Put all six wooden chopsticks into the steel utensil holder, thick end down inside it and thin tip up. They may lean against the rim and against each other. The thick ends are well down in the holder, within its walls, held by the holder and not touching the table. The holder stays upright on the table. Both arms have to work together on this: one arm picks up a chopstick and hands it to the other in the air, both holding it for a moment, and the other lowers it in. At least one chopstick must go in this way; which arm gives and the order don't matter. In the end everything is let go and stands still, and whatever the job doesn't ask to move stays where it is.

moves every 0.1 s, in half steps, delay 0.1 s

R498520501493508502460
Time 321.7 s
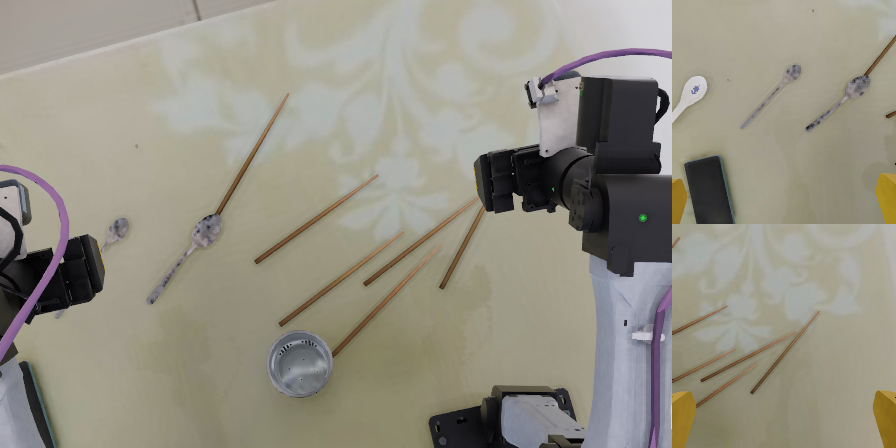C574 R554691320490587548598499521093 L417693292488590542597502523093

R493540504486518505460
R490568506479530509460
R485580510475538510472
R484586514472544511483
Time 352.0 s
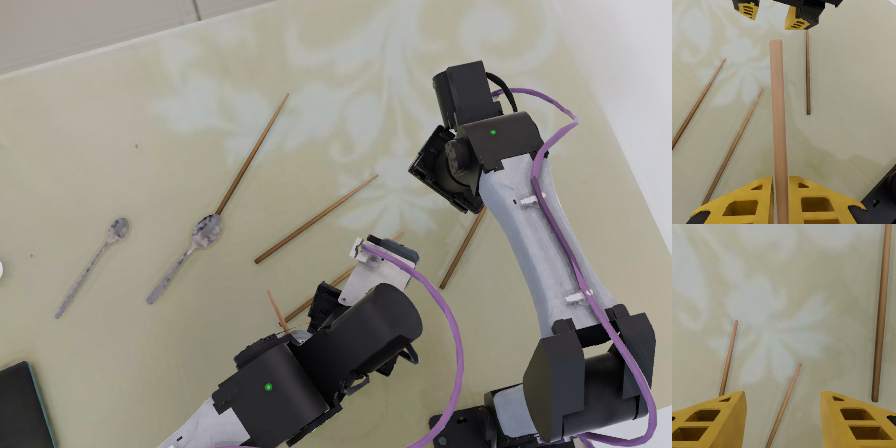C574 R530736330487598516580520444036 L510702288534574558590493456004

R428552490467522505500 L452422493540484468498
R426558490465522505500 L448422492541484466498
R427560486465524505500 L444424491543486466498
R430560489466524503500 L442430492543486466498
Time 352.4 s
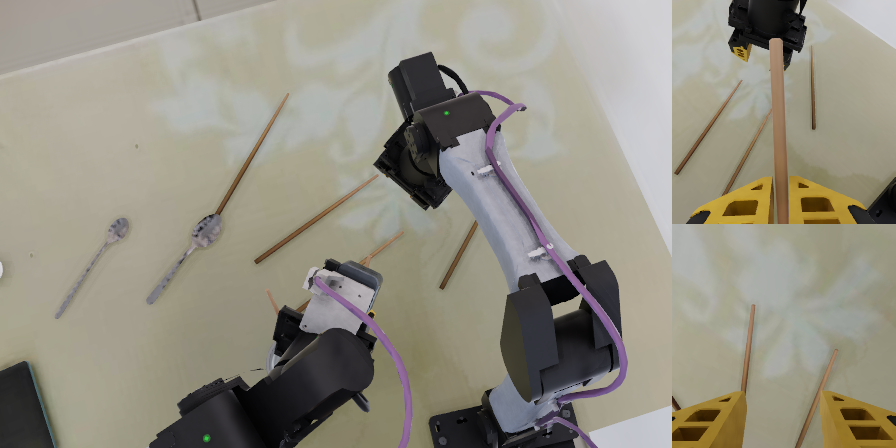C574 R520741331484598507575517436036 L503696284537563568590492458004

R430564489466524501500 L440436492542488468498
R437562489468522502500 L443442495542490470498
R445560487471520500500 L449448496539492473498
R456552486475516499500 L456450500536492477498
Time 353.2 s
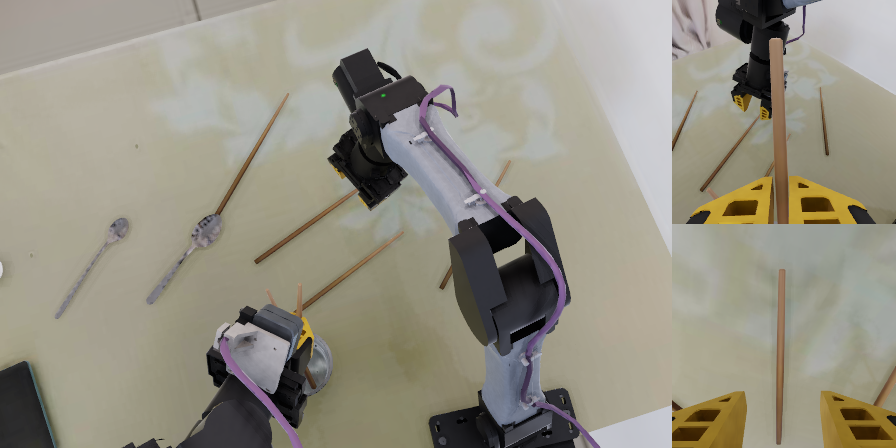C574 R504753333480598494565509424036 L488691279542541581591489459004

R480540482483508495500 L474462505524494482498
R482538483483506495500 L476464506522494481498
R482536483485506496500 L478466506522494481498
R481536484485506496500 L478466504522494481498
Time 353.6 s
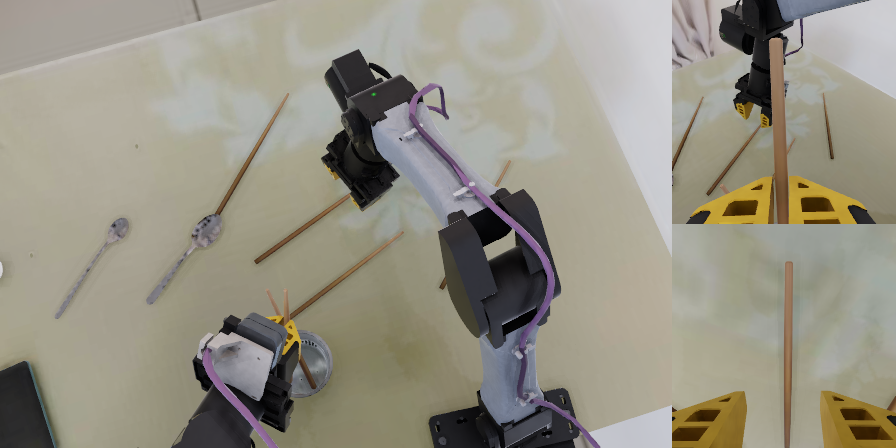C574 R502755334479597491563507422036 L485691278542537583591490459004

R484534481485506496500 L482466503520496481498
R488530482485504496500 L488464505517496482498
R491526479485502494500 L492462506515496483498
R495524480487502494500 L496464507515498483498
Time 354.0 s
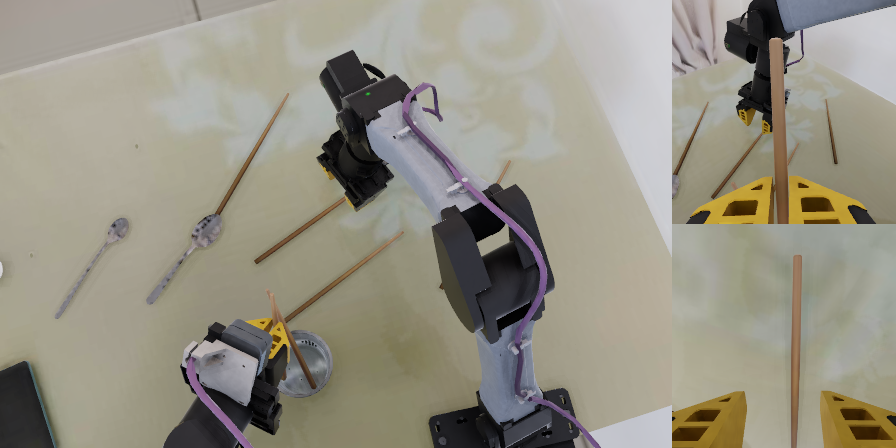C574 R500757334478597491561506421036 L483691278542533585591489460004

R496524478487502494500 L496466507515498483498
R498524477485502494500 L496466505515498483498
R498526477485502494500 L501468504513500485498
R498522479487500494500 L503472503510500488498
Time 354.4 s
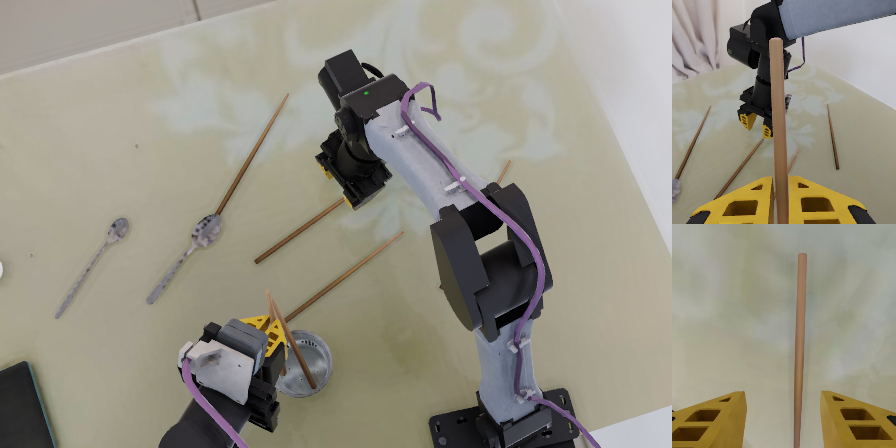C574 R500758334478597490561505421036 L482690278541530586591488460004

R501512480491500495500 L503478503507500491498
R504502485493500496500 L502488501504500495498
R507498489 L500494500
R507498491
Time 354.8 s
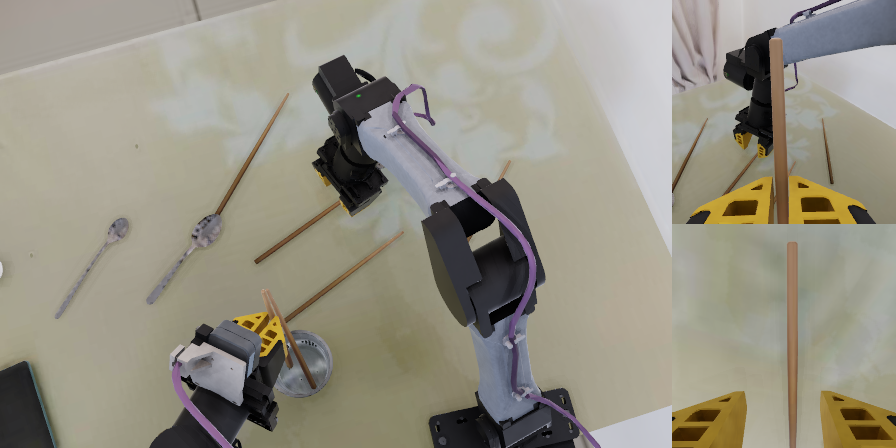C574 R499760332480597486561502421036 L482686279543525587590485460004

R503500497
hold
hold
hold
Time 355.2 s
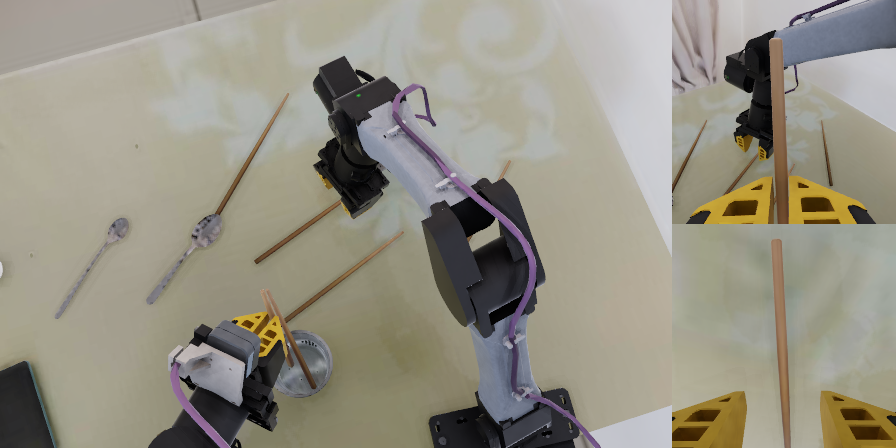C574 R499760332481597485561500421036 L482686279543524587590485460004

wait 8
R497504503
R493508504502500501500
R493508504
R493512504
R493514504
R493518504
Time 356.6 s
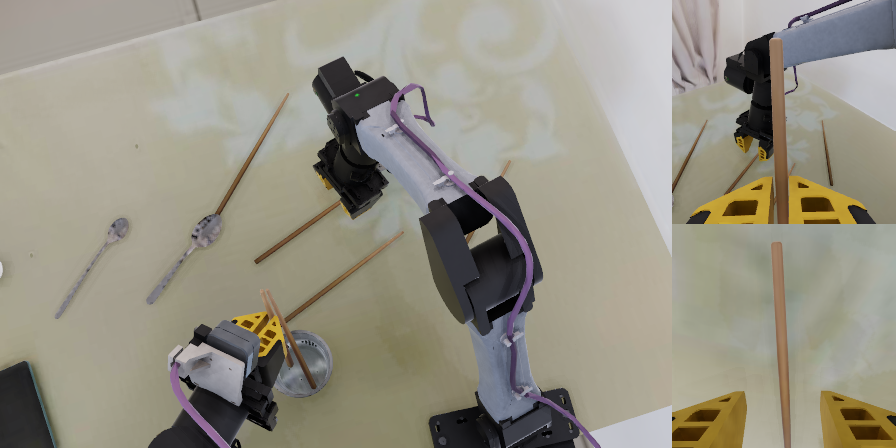C574 R499761332481597484561499421036 L482686279543524587590485460004

R492522506
R495524505
R495526503
R496526501
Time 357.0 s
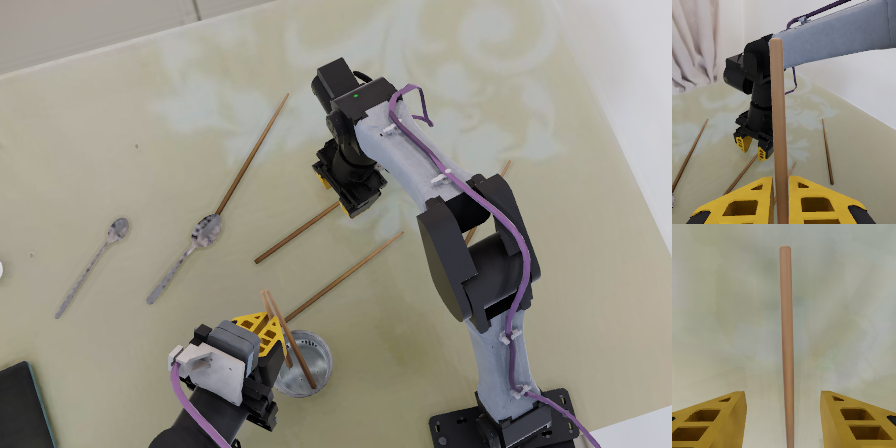C574 R499762332481597485561499421036 L482686279542525587590485460004

R496528499
R499528498
R499528498
R499528498
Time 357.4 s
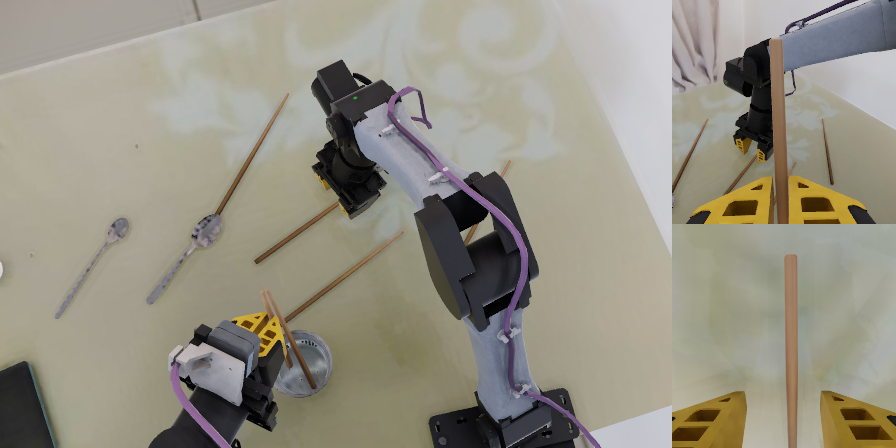C574 R499764333481597485561500421036 L482686279542525587590485460004

R498528499
R499528498
R500500500
hold
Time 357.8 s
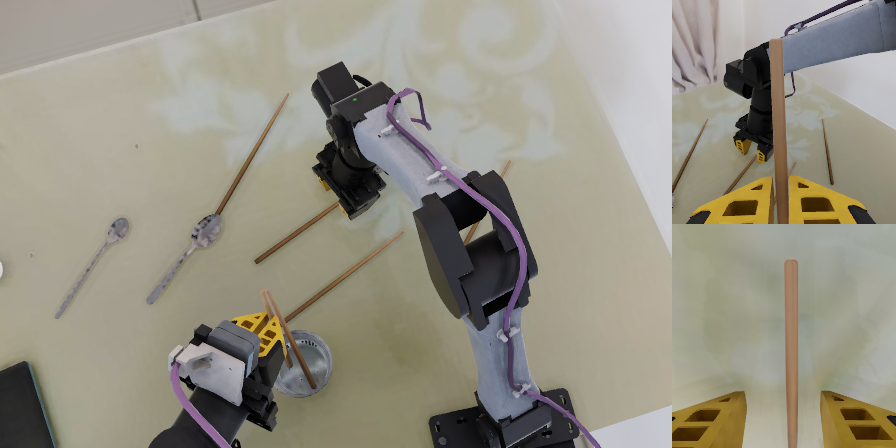C574 R499765333481597485561500421036 L482686279542525587590485460003

R500500500
hold
R500500500500500500464
R500500500500500500464
R500500500500500500486
hold
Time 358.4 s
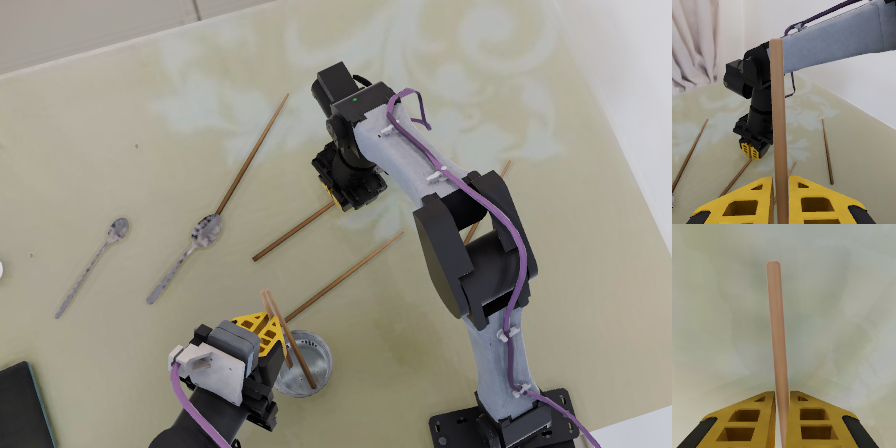C574 R499765333481597485561500421003 L482686279542525587590485460003

hold
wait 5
L501530498
L499560498
L501568498
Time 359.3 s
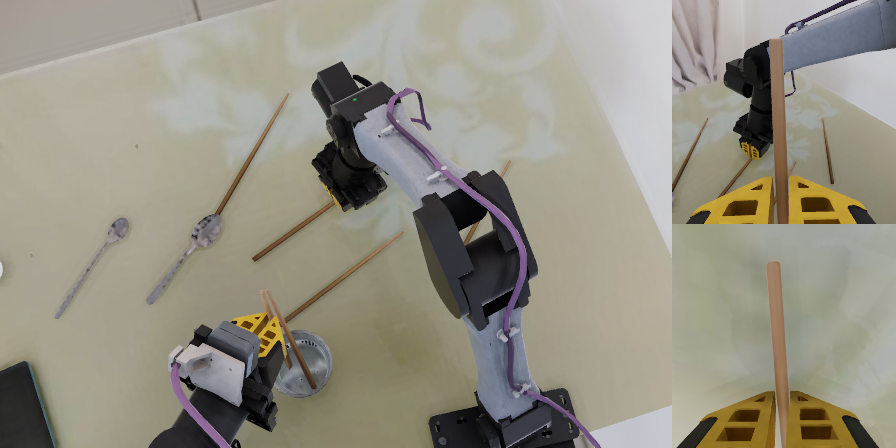C574 R499765333481597485561500421003 L482689278542526587591486460003

L504568499
L506560500504500495498
L506572500504500493498
L504574499504500493498
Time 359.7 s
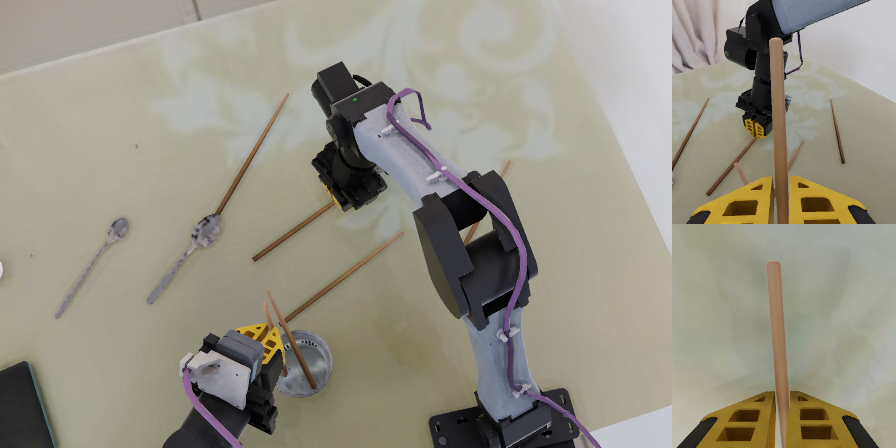C574 R499765333481597485561500421003 L481703278542528586591488460003

L504572499507500491498
L506554500507498489498
L506542500507498489498
L506530502507498489498
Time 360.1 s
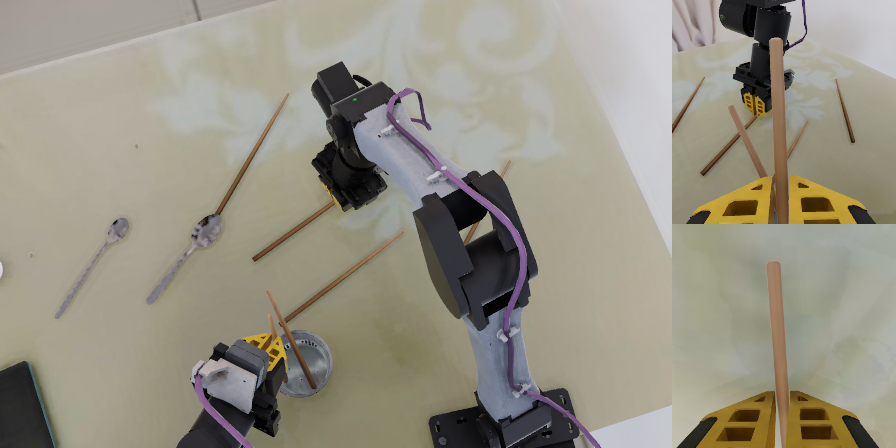C574 R499765333481597485561500421003 L481717277542529586591488459003

L501518504507496489498
L501512504505496491498
L501500504504496493522
L501494504504496493522
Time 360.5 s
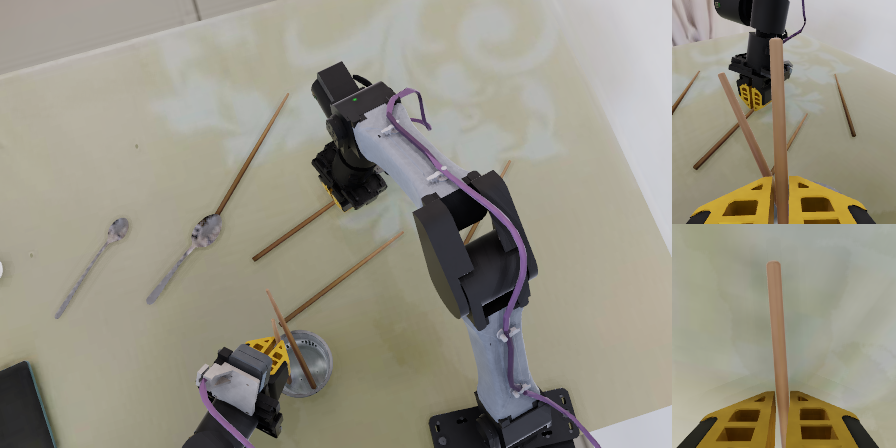C574 R499765333481597485561500421003 L481722276543528586590487459006

L499494504504496493515
L499496504504496495500
L499496504504496495500
L499498504503496497500
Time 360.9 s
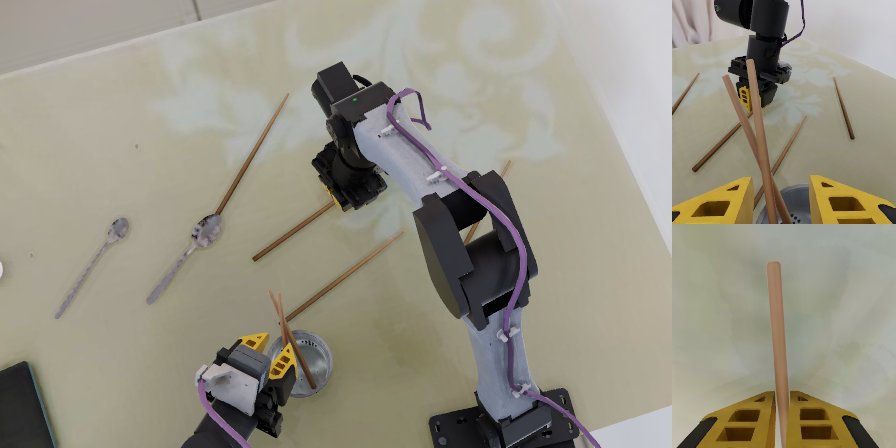C574 R499765333481597485561500421003 L481721276543527586590486459024

R500486500 L492496490
R500472500 L487492473
R504454501508492502497 L483494470490496506500
R508440500513484506497 L475504479479492517500
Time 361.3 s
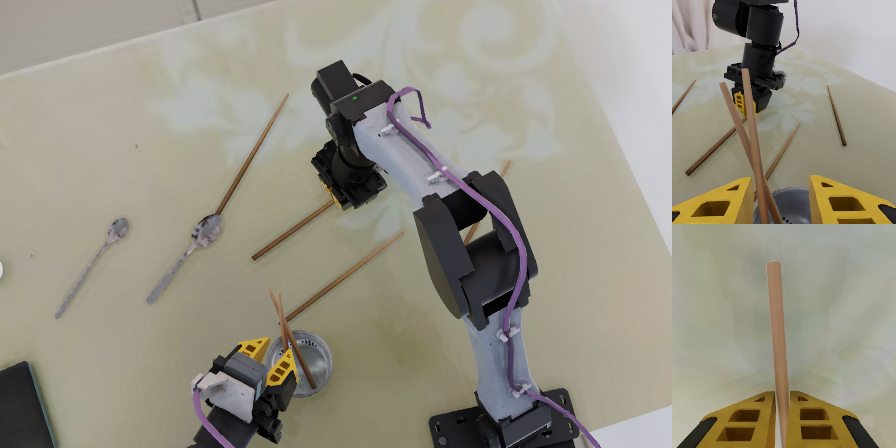C574 R499764333481597485561500421003 L482719274546523586589484457024

R515418498523474508497 L466504487468488526500
R519394499534466513497 L466500487462488531500
R522384494537462515497 L464508486457490534500
R524390490538460513497 L460514487457492536500
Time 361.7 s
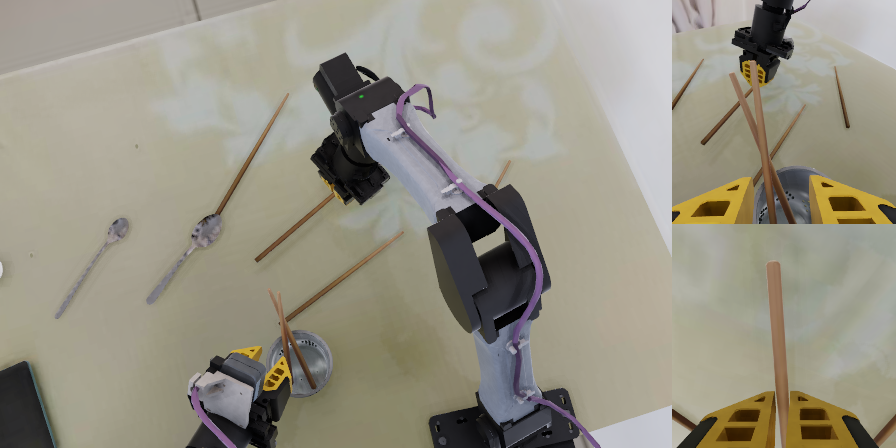C574 R499752333476597493570513430003 L479717272539540583592487463024

R525402490539458511497 L457518490455494535500
R527410487539458511497 L459518491453498535500
R527410485539458511497 L463518492454502533500
R523408484540460511497 L465518492454508531500
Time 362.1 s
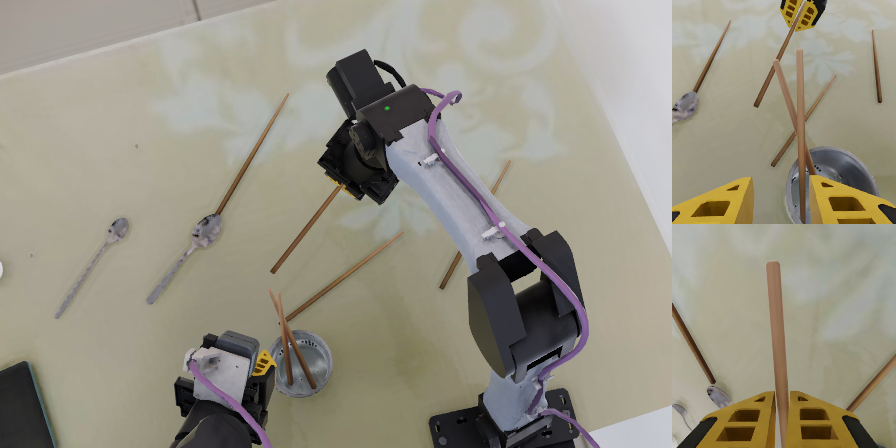C574 R501740330471596503580526446003 L473717274526557578596493473024

R519406483543460510497 L466518497457512529500
R517410478544460512497 L469516500457516529500
R514412473544458512497 L473514507457518528500
R510414470544458512497 L474512511458520524500
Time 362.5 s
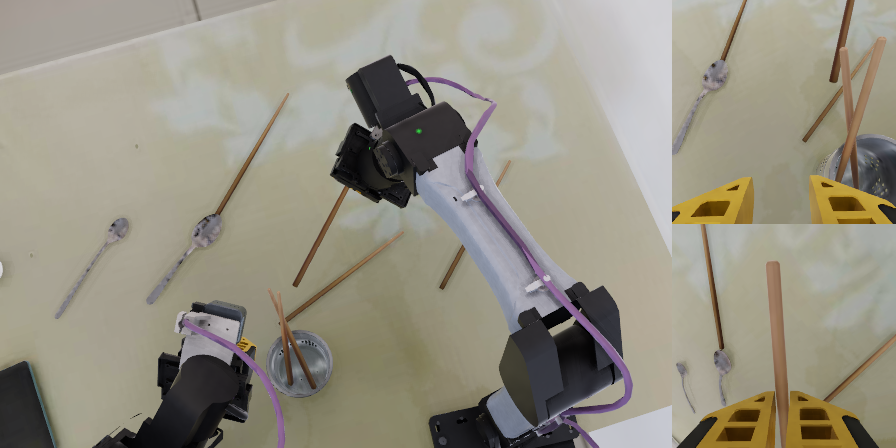C574 R503727327465593514586538466003 L466719277514574566598501478024

R505412468544458512497 L472512517461518520500
R503414466544460512497 L473512522462520518500
R499418460546458513497 L474512528464520517500
R496422455546458513497 L474512534467518516500
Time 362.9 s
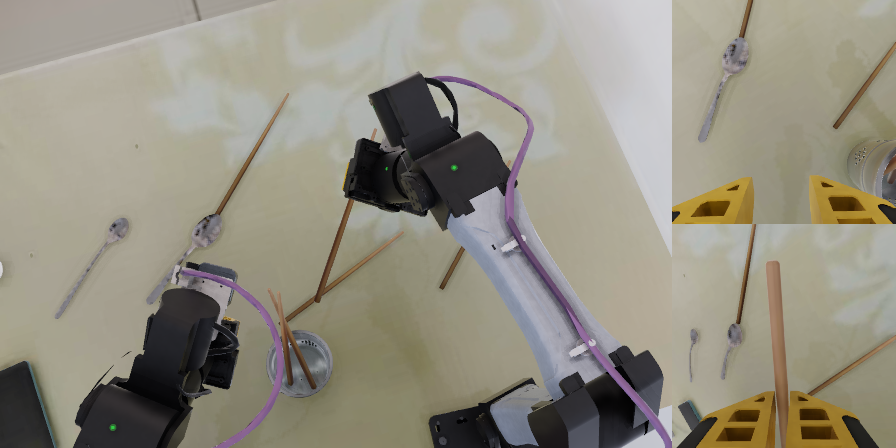C574 R505715321457587523588546490003 L460722284506585552597508477024

R490422454548458513497 L474516541468518512500
R482422452550458514497 L475516545470516510500
R477424448550458514497 L477518552471516508500
R475424449552458514497 L479524554471516508500
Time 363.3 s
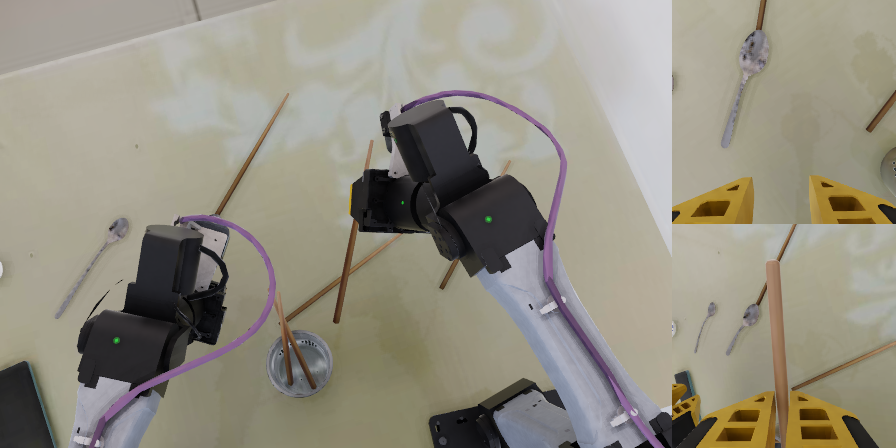C574 R505706312449581529586549514003 L454726294500592539596512474024

R470428452554460515497 L482528559474516505500
R469430454556462515497 L485530562476514504500
R473444472546472515497 L493520542481512501500
R474444474548474515497 L498522545484512500500
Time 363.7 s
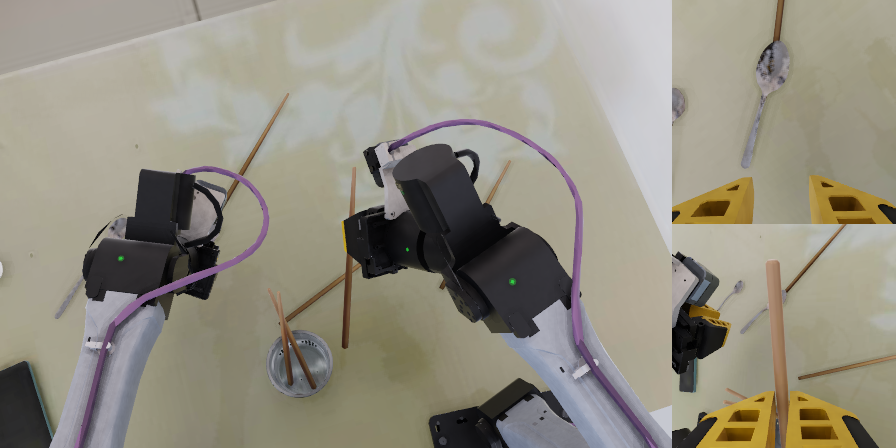C574 R502698301439573532578548540003 L450732307496596527594513469024

R470446473550476516497 L500526552484512498500
R473450476546478515497 L499524549486510498500
R471444476548480515497 L503534551487510496500
R469444477552482516497 L506536554487512494500
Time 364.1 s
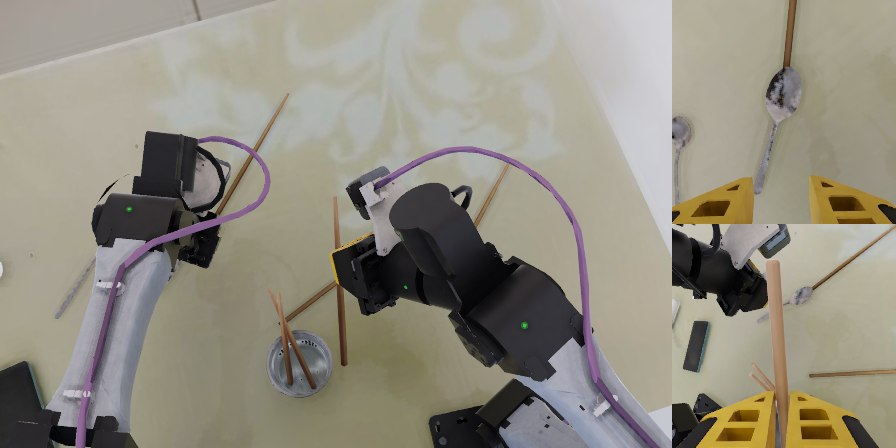C574 R499696294434568531571545554003 L450736315495597524593513466024

R468452479548484515497 L508534554489510495500
R468452479549486518497 L513542558488510492500
R466450480550486520497 L518546557488512490500
R465452478548486522497 L521546558490512491500
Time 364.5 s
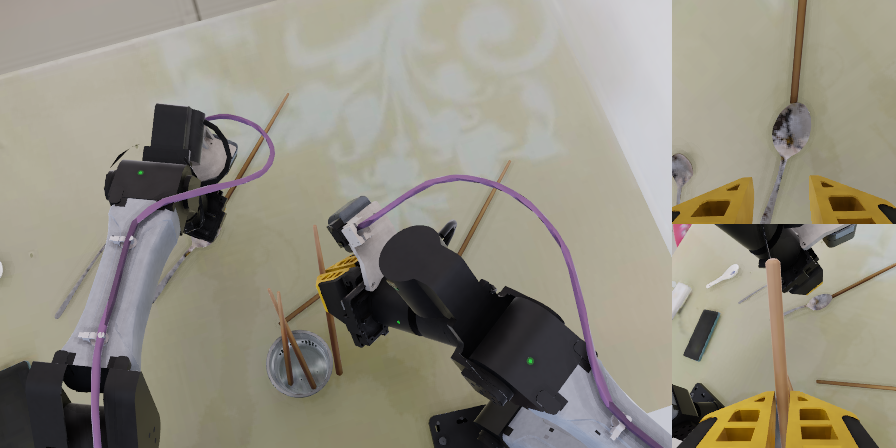C574 R495695286429563532563537568003 L451742324496598521592512463024

R464450480547488523497 L527552553491512489500
R463450485546492523497 L531550546491510489500
R463452490543494524497 L534546543492510490500
R470452496539496523497 L532542534492510490500
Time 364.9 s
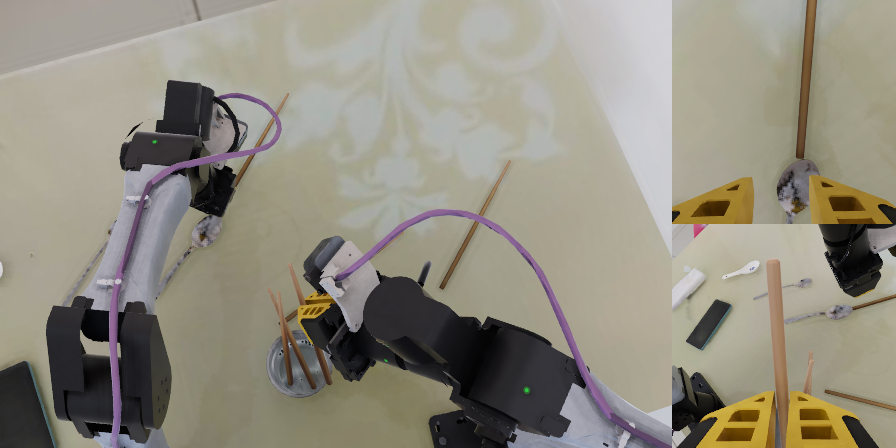C574 R490695279424557531554528580003 L453749334499598520592509461024

R478450504533500524497 L530530521492510490500
R481448507529502524497 L529528514492510490500
R482450505526502526497 L528526512492510492500
R484456504525500523497 L528526510490510491500
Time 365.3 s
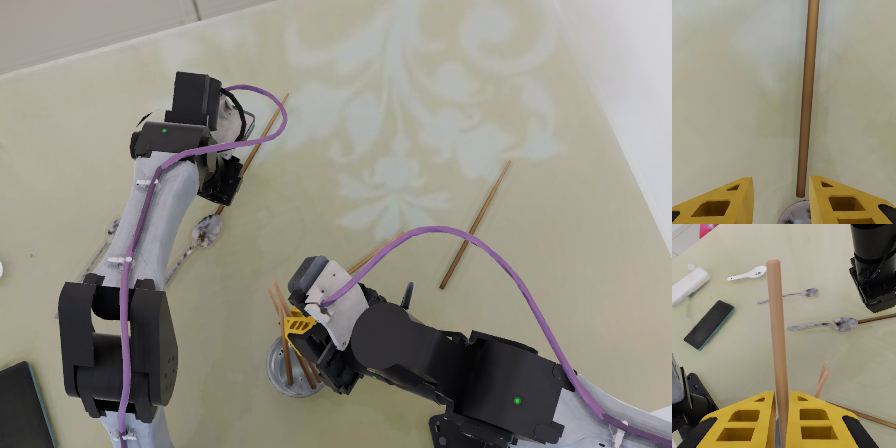C574 R486695277422554533550521584003 L455753339501598521591508460024

R484456504523500523497 L527526507490510491500
R486452505522500525497 L526526503490510491500
R484452504520500524497 L524524503489510493500
R487454503520500524497 L526526503489510493500
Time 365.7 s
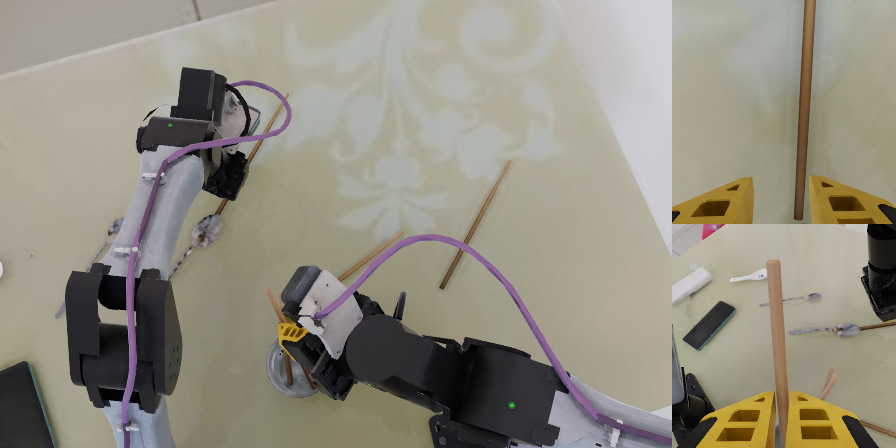C574 R485696276421552533548518586003 L457755341502598521591506459024

R486454505520502524497 L524524503491510493500
R490456506518502524497 L522522496489508493500
R493454509516504523497 L517518492489508493500
R495452511514504523497 L515516492489508495500
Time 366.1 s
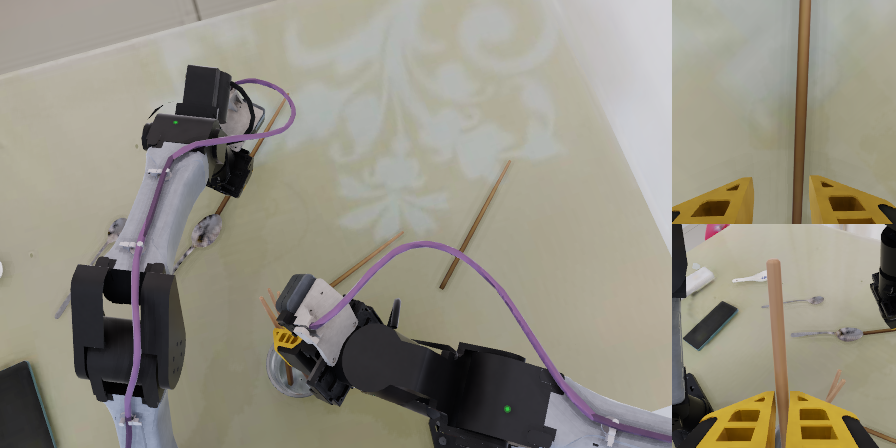C574 R484696275421551534547516587003 L458757343503598521591506458024

R495452511514504523497 L515516492489508495500
R495452509513502522497 L515516492489508495500
R495452509513502522497 L512516487489506495500
R493456509511502520497 L509510484490504497500
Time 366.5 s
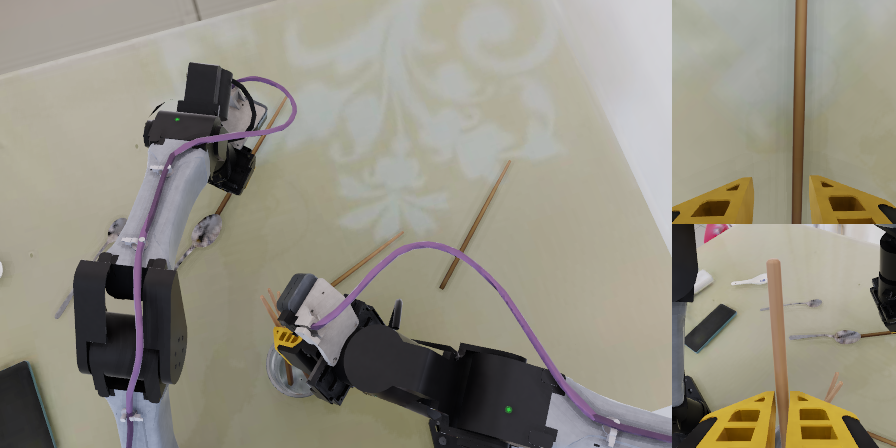C574 R484695275420549535547515587003 L459758344505598521590505457024

R492466508510502517497 L506504487494502498500
R490476506507502512497 L503500490
R493484502504500509497 L500500494
R496488501 L499500496
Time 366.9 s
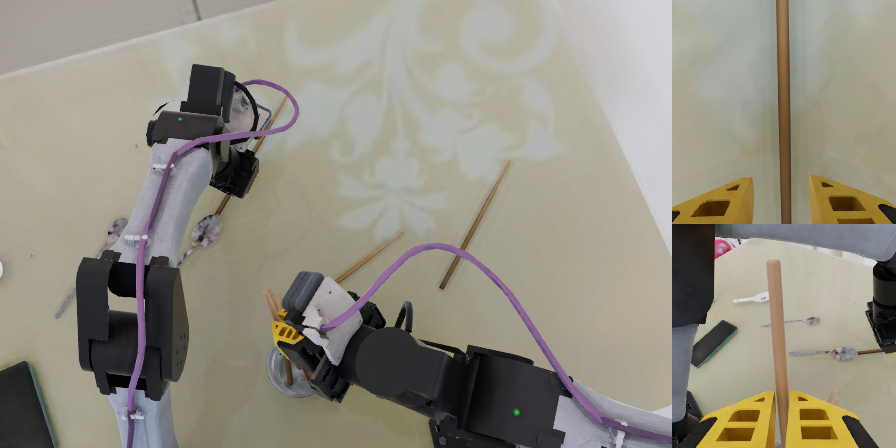C574 R483691276418542538547515587003 L460759342507598518589502455024

R498494499
hold
hold
R501504498
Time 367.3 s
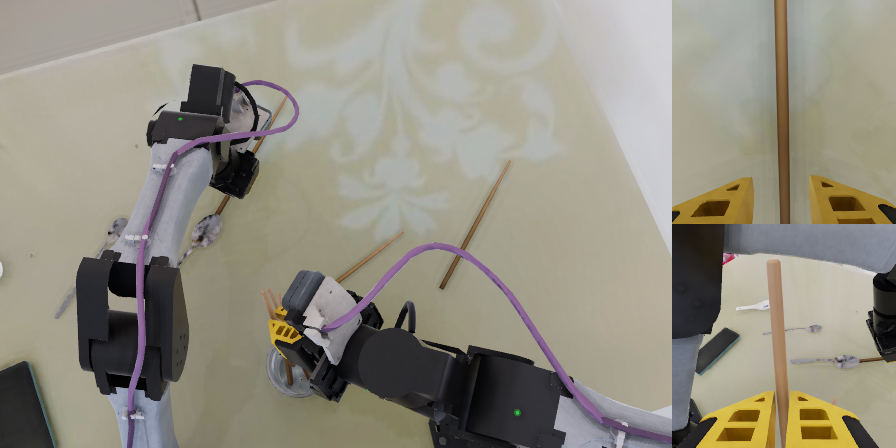C574 R483690276416540538547515587003 L460759342507598518589502455024

hold
L499504502498500501500
L501510504
L501516504
L501520504
L501518504
L500520506
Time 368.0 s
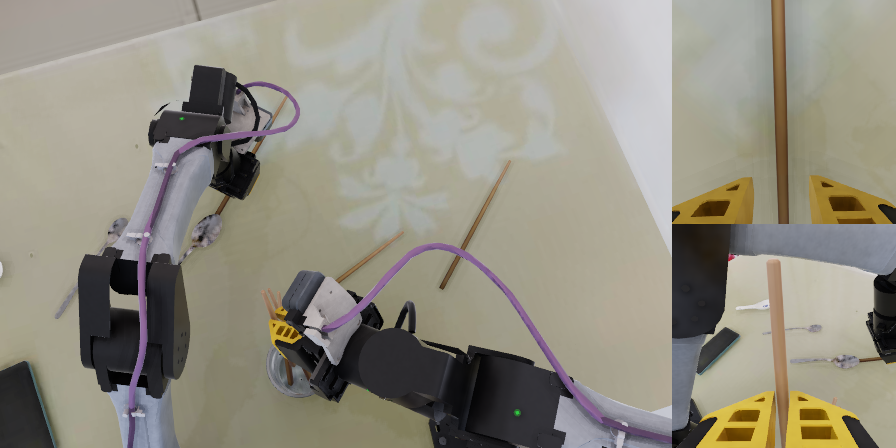C574 R483690276416540538547515587003 L461760342507598516589502455024

L501524504
L499526504
L499528504
L499528504
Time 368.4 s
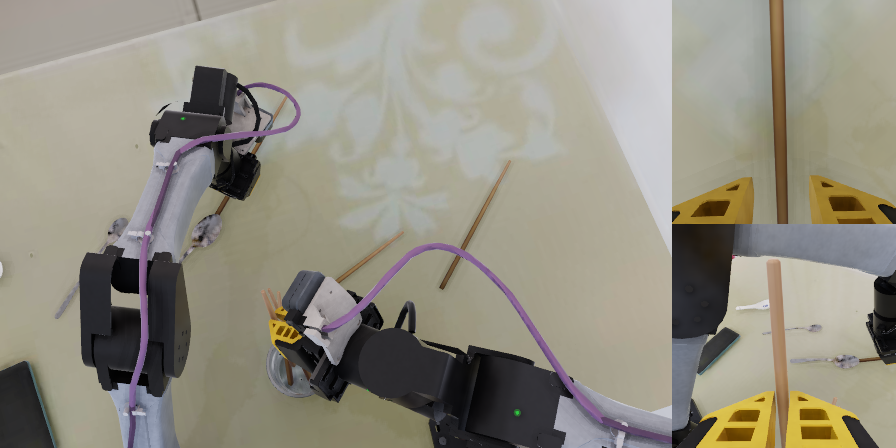C574 R483690276416540538547515587003 L461761342507599516589501455024

L499530502
L498534501
L498536499
L498536501
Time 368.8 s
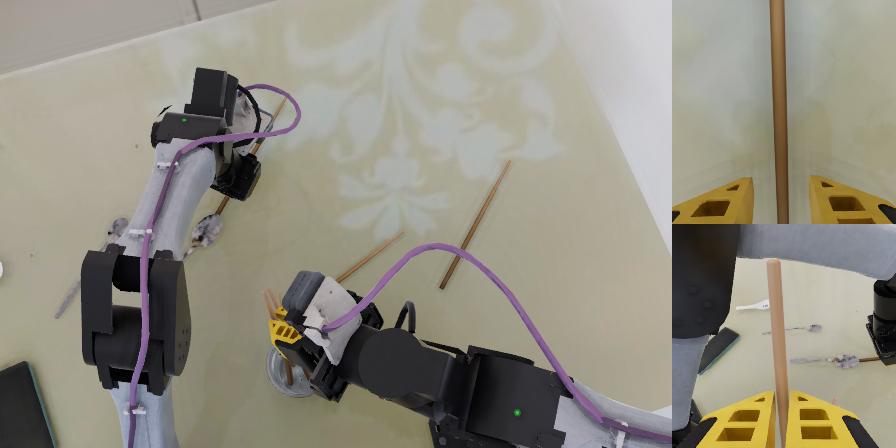C574 R483690276416540538547515587003 L461762342507599516589501455024

L498534501
L499532502
L499532502
L499534502
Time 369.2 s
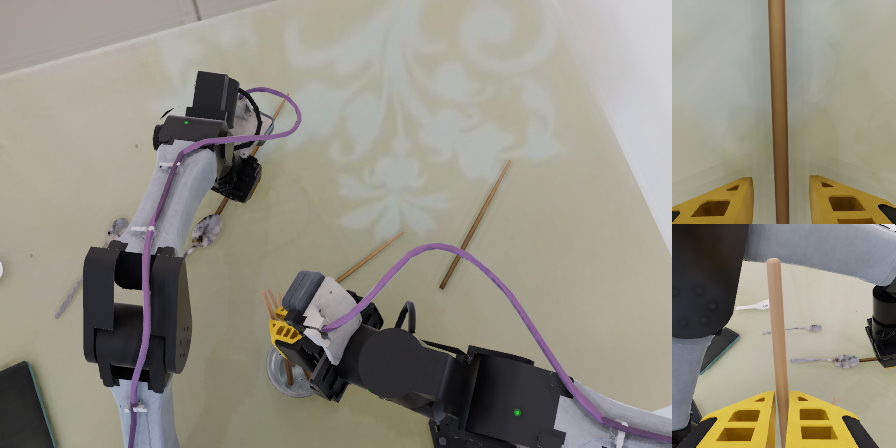C574 R483690276416540538547515587003 L461765342507599516589501455024

L499534502
L500500500
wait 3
L501500504502500501495
L501500504502500501495
L501500504502500501495
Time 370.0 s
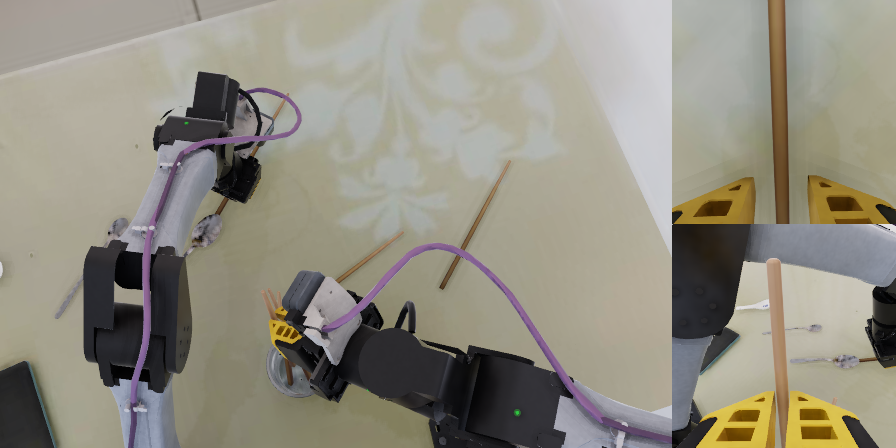C574 R483690276416540538547515587003 L461765342506599516589501455021

L499500502500500500495
L498500501500500500495
L498502501500500500495
L498502501500500500495
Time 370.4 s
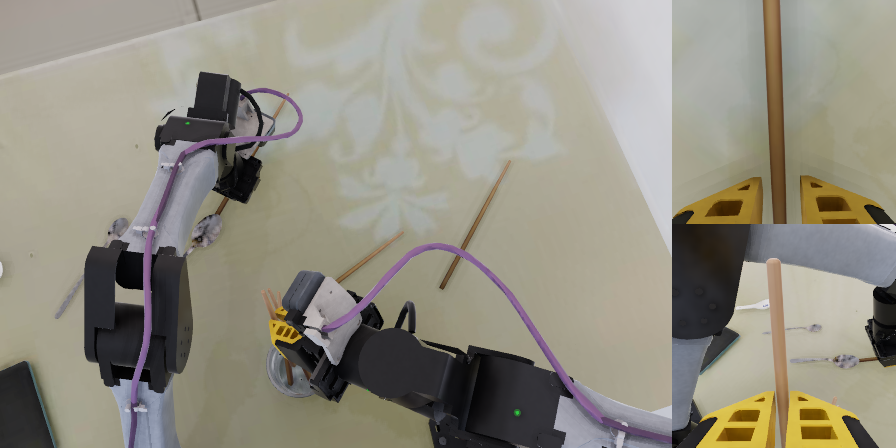C574 R483690276417540538547515587003 L461765342507599516589501454013

L498500501500500500495
L498502501500500500495
L498502501500500500495
L498500501500500500495
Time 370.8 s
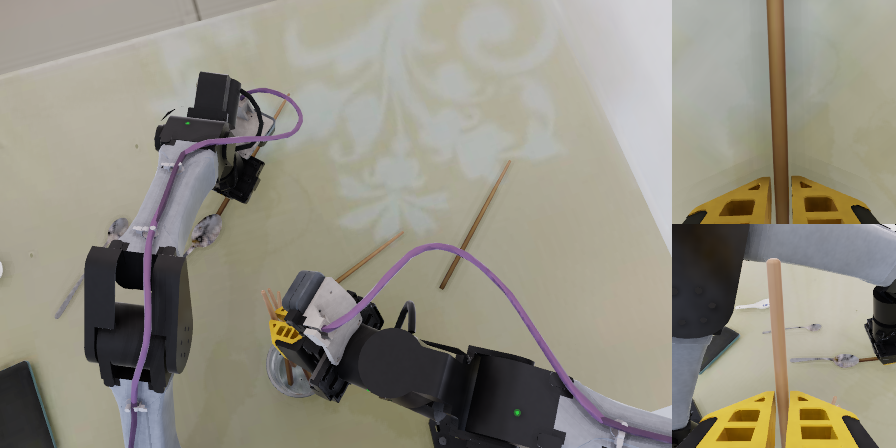C574 R483690276417540538547515587003 L461765342507599516589501454006

hold
hold
hold
L499500502500500500508
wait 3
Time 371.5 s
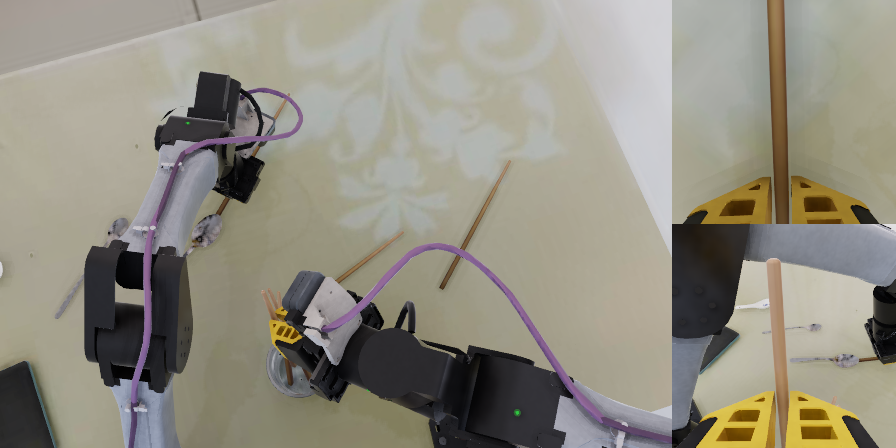C574 R483690276417540538547515587003 L461765342507598516589501454005

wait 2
R514500508 L500500500500500500490
R529498516
R527530514
R517560505
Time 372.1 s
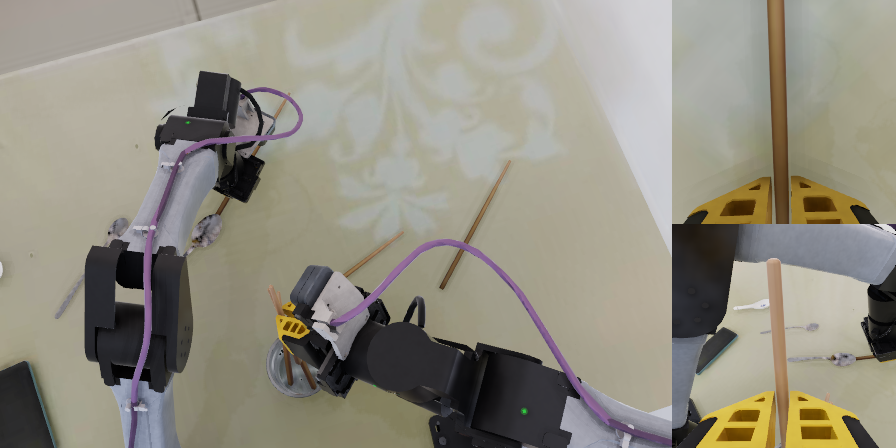C574 R486690278417539539548516586003 L461765342507598516589502454005

R502566494501494496497
R492558498
R489544503506496510497
R491552504507498512497
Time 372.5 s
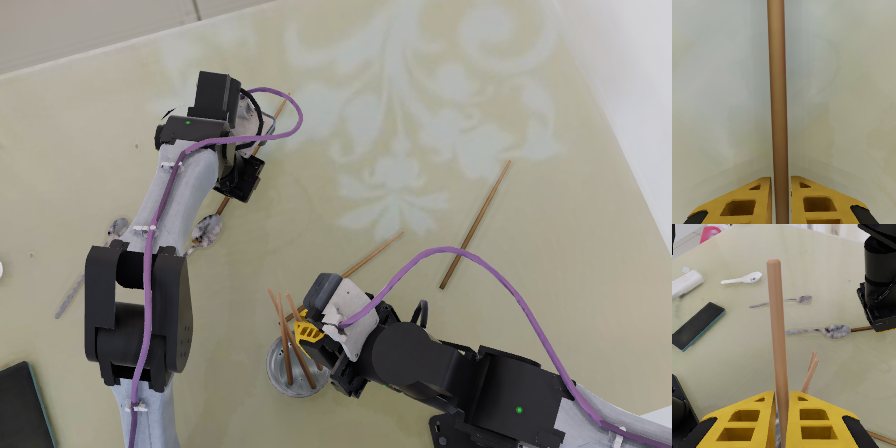C574 R489705277420546537549515586003 L461765342507598516589502454005

R490524506509498513497
R488522507508498515497
R487526509508498515497
R492536508509498513497
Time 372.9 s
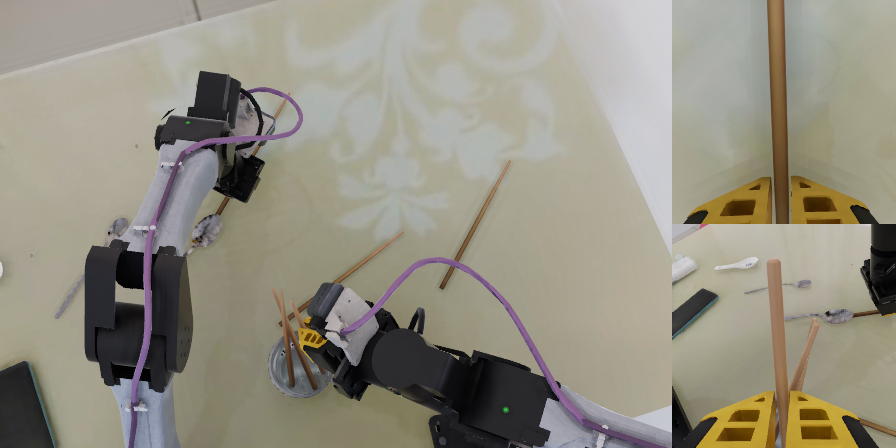C574 R489718277419546537548515586003 L461765342507598516589502454005

R490530508507498512497 L503500505
R488516507508498515497 L507498512
R488502507508498515497 L508496517
R488492507508498515497 L508496515
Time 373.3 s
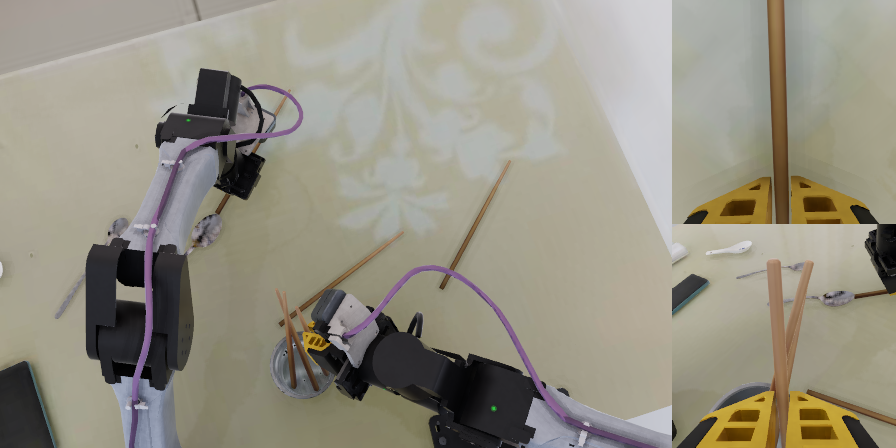C574 R490727277420547537548515586003 L461765344507598517589502454005

R488478507509500513521 L507488504
R488478505508500510521 L507482498
R504474499508500508515 L507466491
R519468493506500508500 L505454489
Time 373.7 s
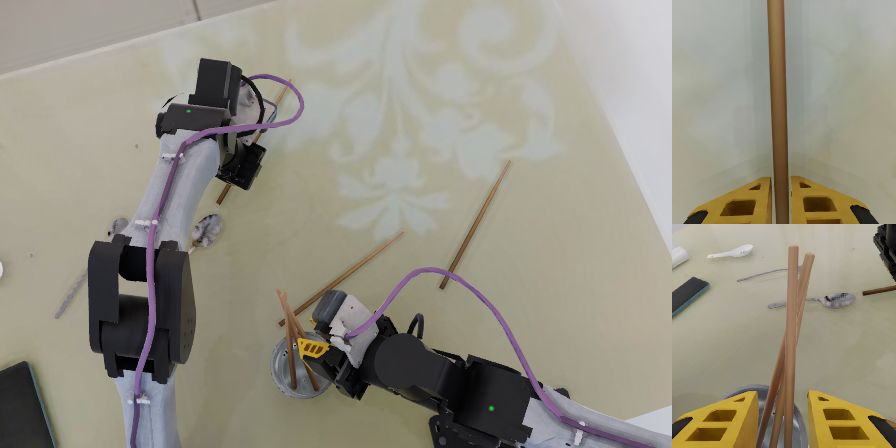C574 R489727278418544537548516586022 L462763347507598518589502454005

R538460496495504509511 L508436479502500494496
R553466502484508504511 L510422470508500488496
R549466524473510501505 L515406452516500481496
R537454539466512501500 L518386443523502477496
